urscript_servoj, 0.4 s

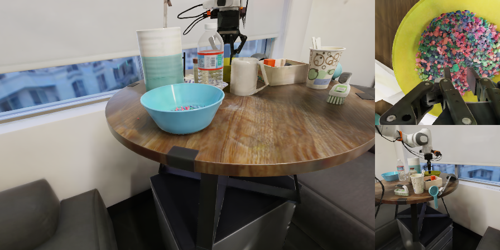R joints 8 31 -15 -75 8 106 -138, 716 -38 69, 2 0 -100, -74 -67 -1, 24. Camera 197 490 193, 74 -48 -47, -57 -82 -6
servoj([0.1394, 0.5471, -0.2606, -1.3012, 0.1316, 1.8499, -2.4053])
rq_move(183)

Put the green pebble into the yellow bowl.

servoj([0.1262, 0.5571, -0.2598, -1.1721, 0.1317, 1.7134, -2.3933])
rq_move(93)
